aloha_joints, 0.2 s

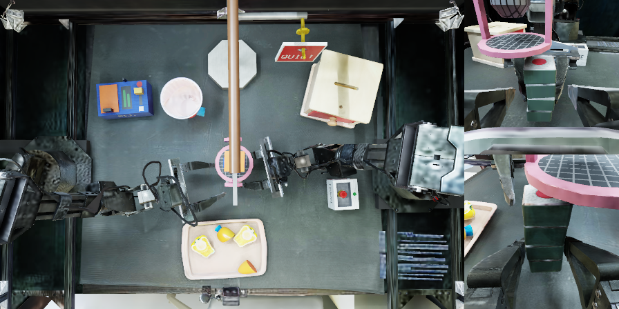R joints -11 26 50 -24 -68 4, -3 -11 63, -22 96 -19, 97 23 1, 37. L joints -16 17 55 -32 -64 11, -14 31 99, 22 -96 -18, -97 -22 0, 59. Camera 19 -3 861, 4 0 -100, 0 -100 0
[-0.274, 0.300, 0.955, -0.564, -1.123, 0.191, 0.99, -0.191, 0.460, 0.880, -0.426, -1.189, 0.078, 0.62]

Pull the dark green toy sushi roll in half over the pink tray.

[-0.256, 0.315, 0.943, -0.550, -1.121, 0.191, 0.99, -0.194, 0.456, 0.877, -0.432, -1.196, 0.082, 0.00]
